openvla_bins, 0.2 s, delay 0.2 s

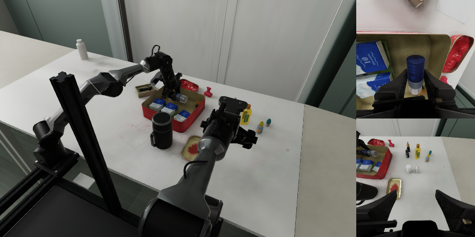R 165 51 704, 28 18 94, 90 29 -32, 96. L -14 -118 1109, 23 61 76, 50 -74 44, 38. Camera 703, 0 -74 -67

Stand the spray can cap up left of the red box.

128 128 128 128 128 128 246 128 128 128 128 128 128 0
